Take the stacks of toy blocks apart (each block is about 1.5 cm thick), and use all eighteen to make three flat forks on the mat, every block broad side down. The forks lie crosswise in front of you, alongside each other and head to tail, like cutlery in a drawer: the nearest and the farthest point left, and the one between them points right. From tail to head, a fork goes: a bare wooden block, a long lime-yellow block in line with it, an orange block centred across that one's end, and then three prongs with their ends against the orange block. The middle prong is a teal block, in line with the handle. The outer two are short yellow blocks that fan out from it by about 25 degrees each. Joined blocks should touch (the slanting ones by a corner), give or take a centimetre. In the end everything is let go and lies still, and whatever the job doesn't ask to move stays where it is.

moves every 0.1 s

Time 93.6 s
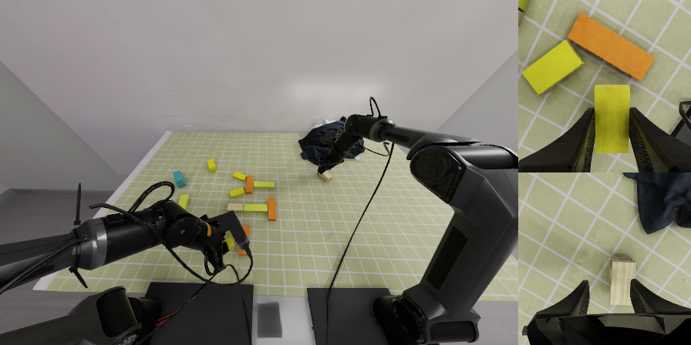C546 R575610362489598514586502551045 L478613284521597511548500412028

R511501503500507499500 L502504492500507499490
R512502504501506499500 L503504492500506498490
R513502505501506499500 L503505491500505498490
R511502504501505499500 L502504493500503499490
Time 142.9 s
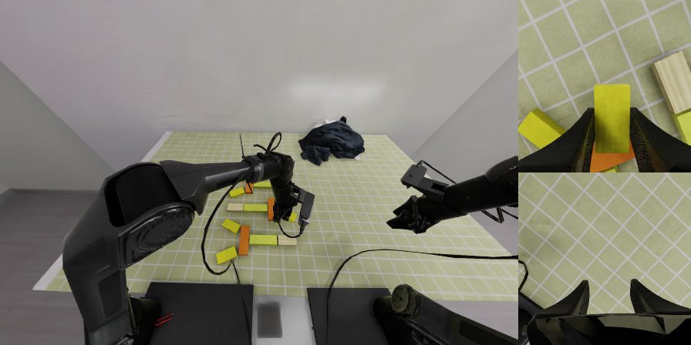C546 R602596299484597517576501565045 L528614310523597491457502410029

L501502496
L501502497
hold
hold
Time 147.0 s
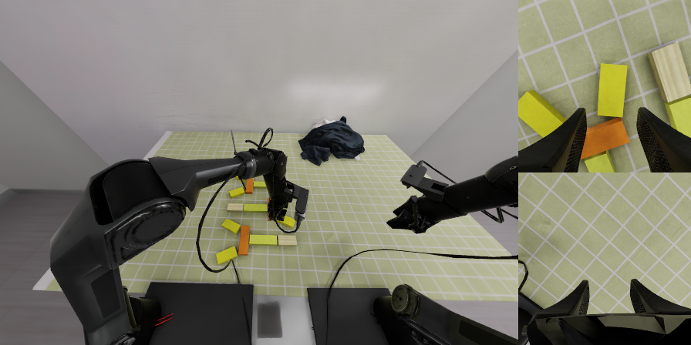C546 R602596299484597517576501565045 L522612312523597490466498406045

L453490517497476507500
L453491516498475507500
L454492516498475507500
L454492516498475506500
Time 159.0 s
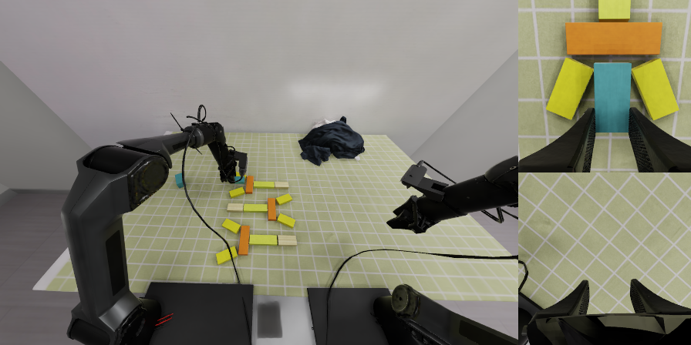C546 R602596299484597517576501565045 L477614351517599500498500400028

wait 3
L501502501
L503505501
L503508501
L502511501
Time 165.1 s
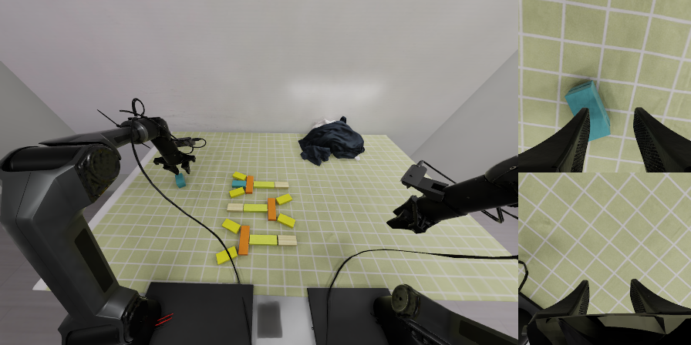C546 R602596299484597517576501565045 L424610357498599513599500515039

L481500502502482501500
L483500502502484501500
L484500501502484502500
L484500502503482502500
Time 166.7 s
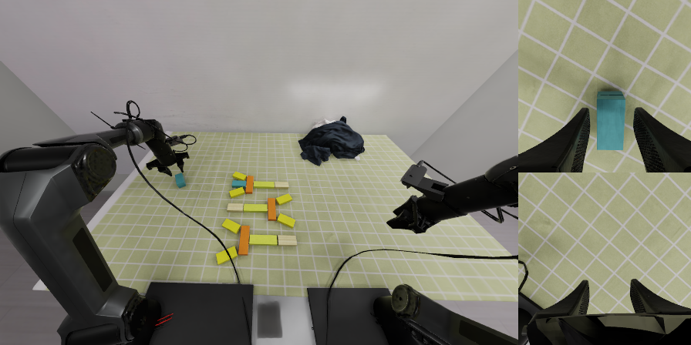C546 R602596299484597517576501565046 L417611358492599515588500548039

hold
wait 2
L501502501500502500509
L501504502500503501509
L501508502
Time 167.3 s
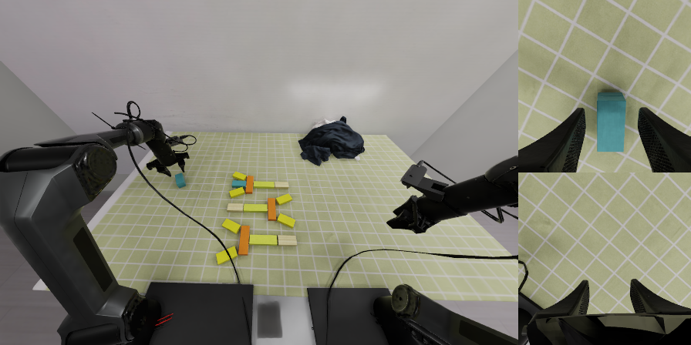C546 R602596299484597517576501565046 L416612358492598515588500548047

L502510501
L502511500
L503510499
L503510498
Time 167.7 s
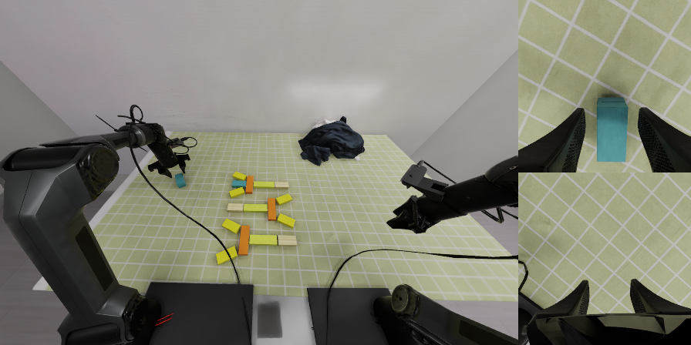C546 R602596299484597517576501565046 L416614359492598516588500548047

L503510498
L503509499
L503507499
L503505499
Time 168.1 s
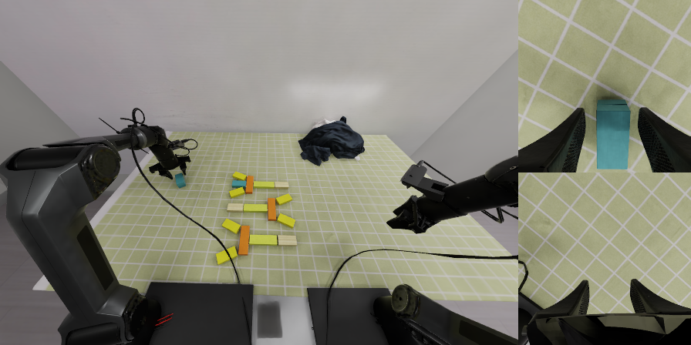C546 R602596299484597517576501565046 L416616359491598516588500547047

L503503499
L503502499
L503502498
L503502498
L503502499
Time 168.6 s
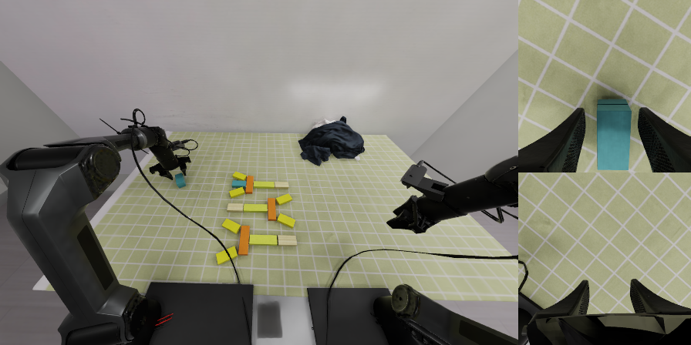C546 R602596299484597517576501565046 L416617358492598516588500547047

L503501500
hold
hold
hold
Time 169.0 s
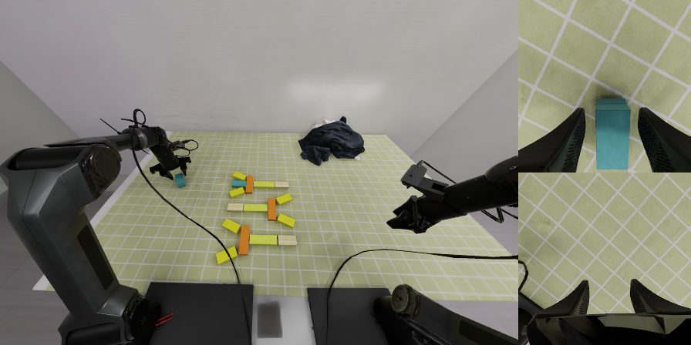C546 R602596299484597517576501565046 L416617358492598515589500547047

hold
hold
L500500500500500500460
L500500500500500500460
L500500500500500500468
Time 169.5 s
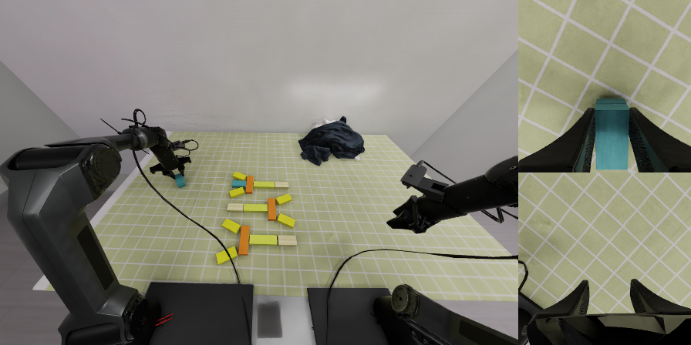C546 R602596299484597517576501565046 L416617358492598515589500546028

L500500500500500500472
L500500500501500500472
L500500500500500500472
L500494500
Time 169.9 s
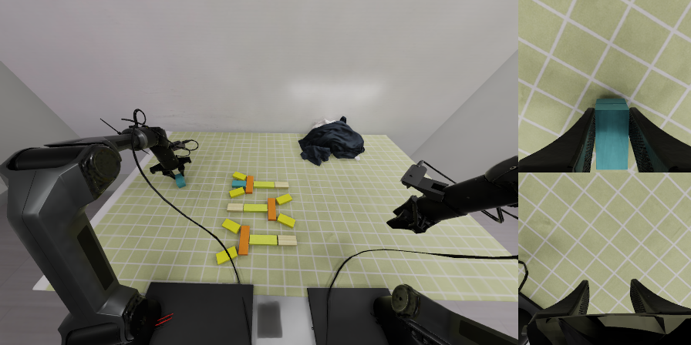C546 R602596299484597517576501565046 L416617358492598516589500546028

L500488500
L507486497500504500490
L515485495499507500490
L526486492499512500490
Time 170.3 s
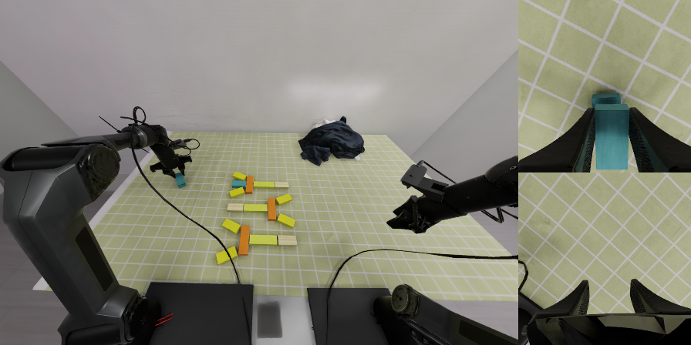C546 R602596299484597517576501565046 L419615358492598516591501542028

L533490488497515500490
L538493485497517500490
L541494484497517500490
L542494484497517499490
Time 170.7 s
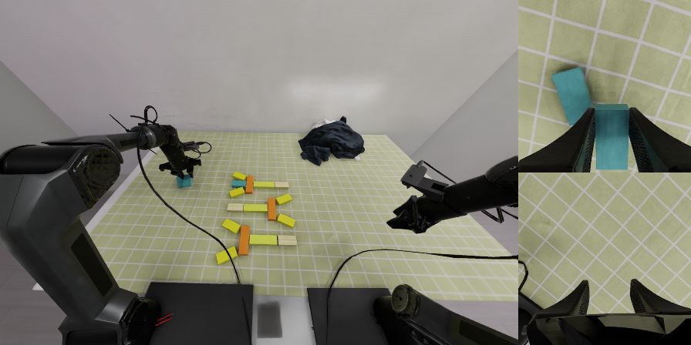C546 R602596299484597517576501565046 L431614353493599514597503523028

L542493485497517499490
L542493485498517499490
L542494484497517499490
L542495484497517499490
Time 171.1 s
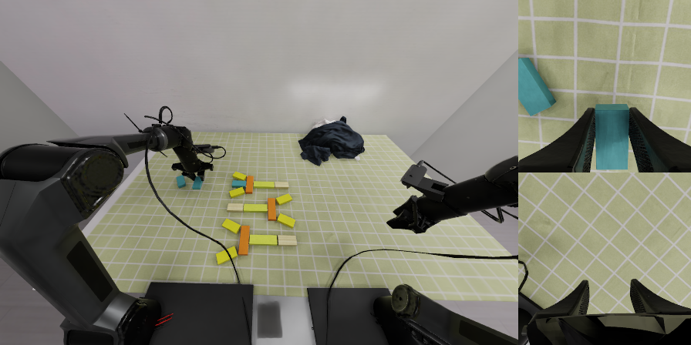C546 R602596299484597517576501565046 L444613350496599513600504502028

L542495484497516498490
L542495484498516498490
L542495483498516498490
L542495483497517498490
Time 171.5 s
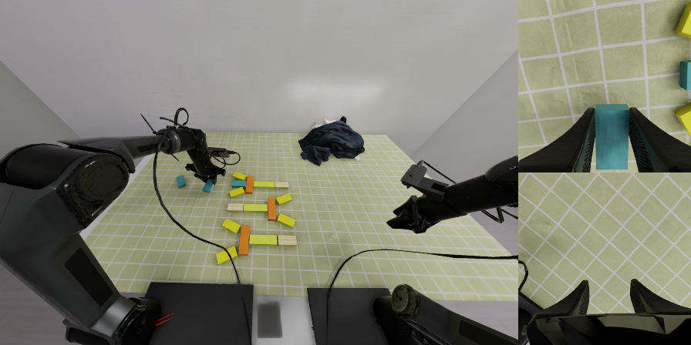C546 R602596299484597517576501565046 L457612346499599512598504481028

L542495483497517498490
L542496483497517498490
L542495483498516498490
L542494484498516498490
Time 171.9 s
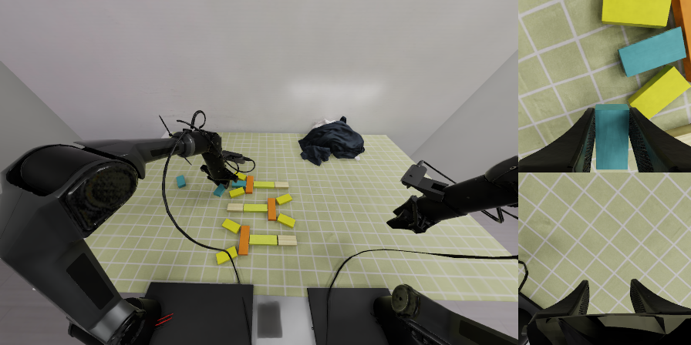C546 R602596299484597517576501565046 L471613341501600510592503461028

L542494484499517498490
L542494485499517498490
L542494486499517498490
L542495486499517498490
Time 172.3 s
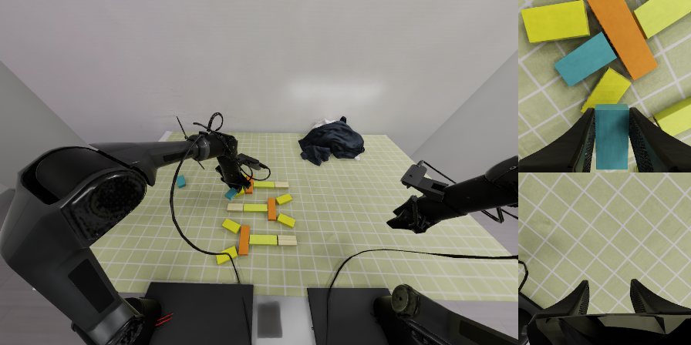C546 R602596299484597517576501565046 L484612336504599510582502443028

L542497485498517498490
L542498484498516498490
L542498484498516498490
L542498484498517498490
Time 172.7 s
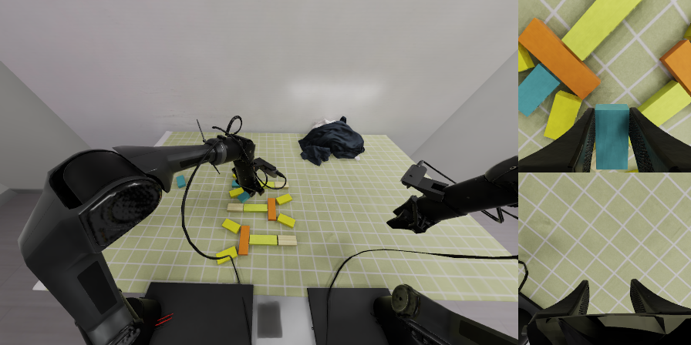C546 R602596299484597517576501565046 L497612332507599508569501428029

L542498485498517498490
L542498484498517498490
L541499484498517498490
L541499484498517498490
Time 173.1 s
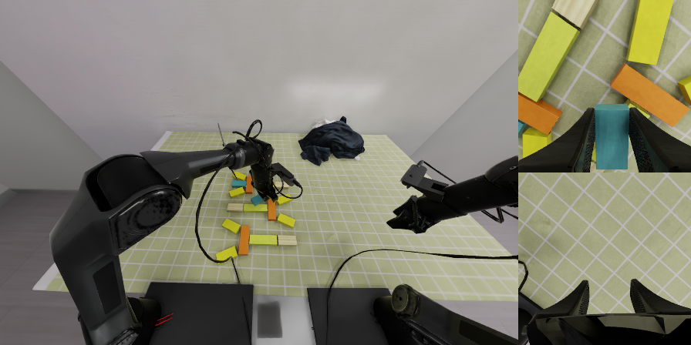C546 R602596299484597517576501565046 L511613328510599506552500415029

L541499484499517498490
L539498484499517498490
L535498485499516498490
L523498489498511498490
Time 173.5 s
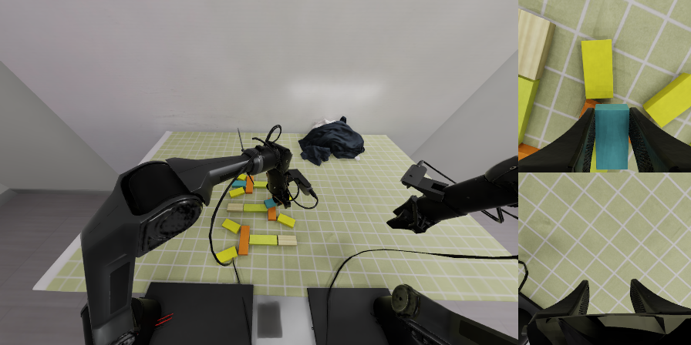C546 R602596299484597517576501565046 L523613324512599505535500406029

L519498491498511498490
L517498491499512498490
L514497493499510498490
L514497492499512498490
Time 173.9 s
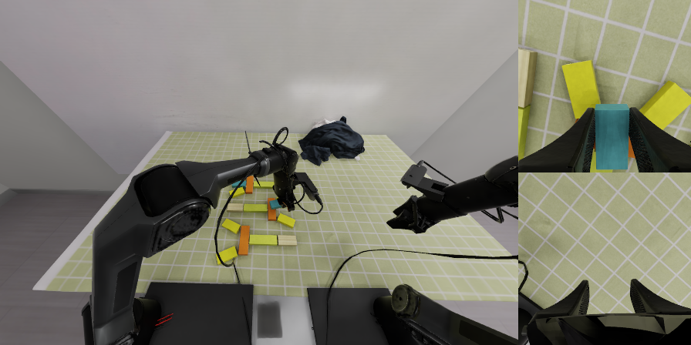C546 R602596299484597517576501565046 L527614323514599504522501403029

L513497493499512498490
L510498494499510498490
L509498494499511498490
L510497494499512498490
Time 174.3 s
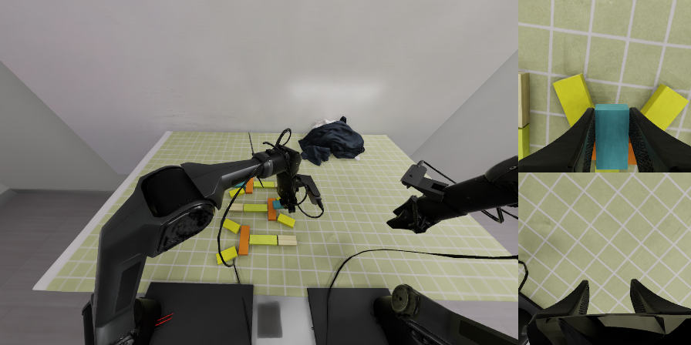C546 R602596299484597517576501565046 L530615322515599503509501400029

L509497495499509498490
L509497494499508498490
L509498493499507498490
L508497494498505498490
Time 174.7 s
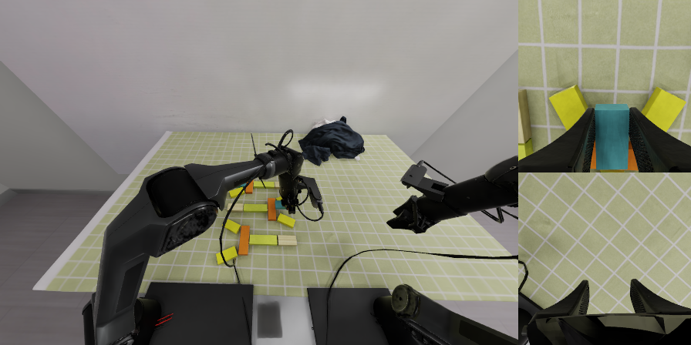C546 R602596299484597517576501565046 L532615321516599502500502400029

L506496496498503499490
L504496497
L502496496
L502496496
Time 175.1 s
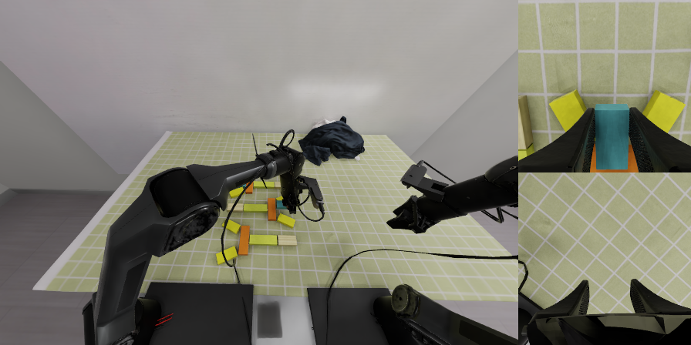C546 R602596299484597517576501565046 L533615321517599501498502400029

L502497496
L501497497
L501498498
hold
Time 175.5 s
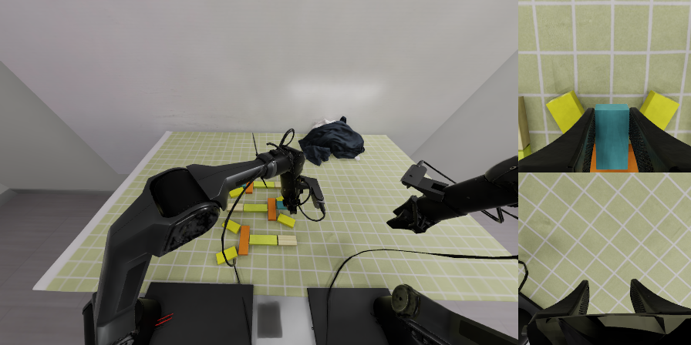C546 R602596299484597517576501565046 L533614320517599500498500400029

hold
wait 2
L501502500
L502505500500501500490
L502509500
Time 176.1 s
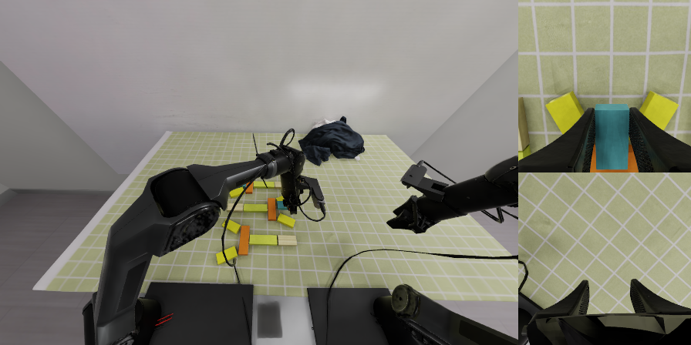C546 R602596299484597517576501565046 L533615320517599499498500400029

L501512500
L501512500
L500512500
L500512500
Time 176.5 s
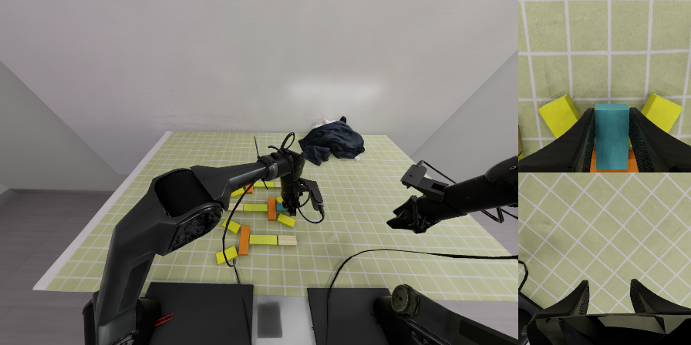C546 R602596299484597517576501565046 L533617320516599499497499400029

L500512500
L500512501
L500509500
L500507501
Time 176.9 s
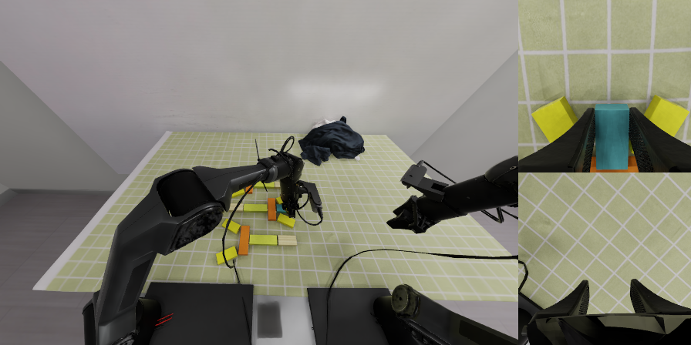C546 R602596299484597517576501565046 L533620319516599499497499400029

L500505501
L500504501
L500504500
L500504501
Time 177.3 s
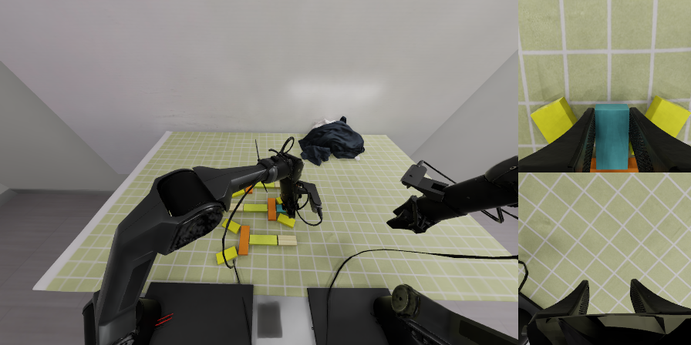C546 R602596299484597517576501565046 L533620319517599499497499400029

L500503500
hold
hold
hold
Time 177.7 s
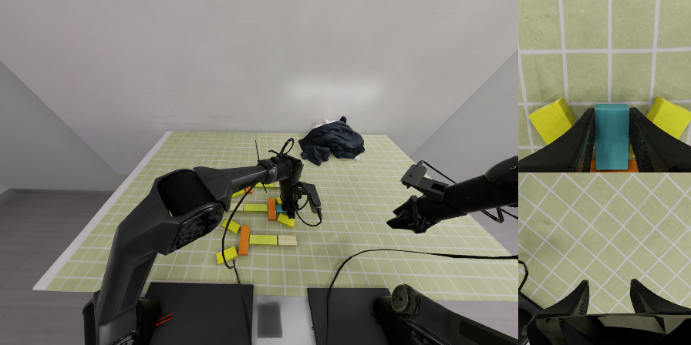C546 R602596299484597517576501565046 L533621319517599499497499400029

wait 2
L500499500500500499514
L500499500500500499510
L500499500501500499508
L500498501
